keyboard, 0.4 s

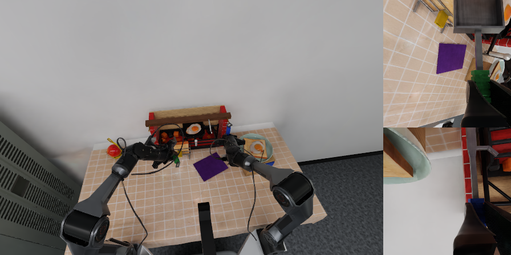R 160 752 577, 4 52 85, -100 -1 6, 18. L -103 710 444, 54 74 40, 58 -67 46, 18. Camera 939, -2 76 65, 100 3 0

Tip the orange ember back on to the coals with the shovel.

R> x18 L> a25 f17 s10 i12 e15 j20 x18
